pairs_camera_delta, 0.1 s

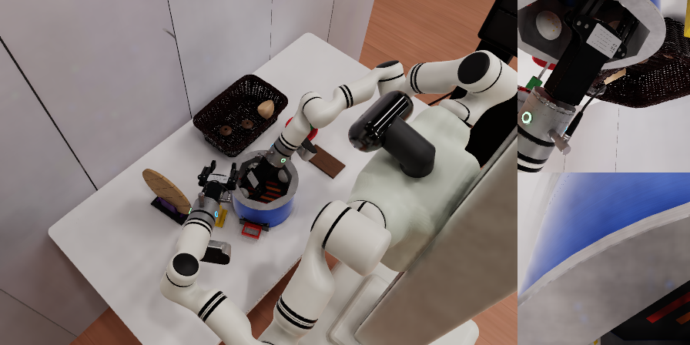R -37 59 1264, -52 66 53, 47 75 -47, 39. L -85 -11 1053, 18 -60 78, -98 -12 14, 45. Camera 1202, 0 -53 -85

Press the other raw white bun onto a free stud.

R: position x=-2 y=+1 z=-2 rotation rx=+0.0 ry=-0.6 rz=-0.2 grip=+12 | L: position x=-24 y=+3 z=+14 rotation rx=-8.5 ry=-2.1 rz=-8.1
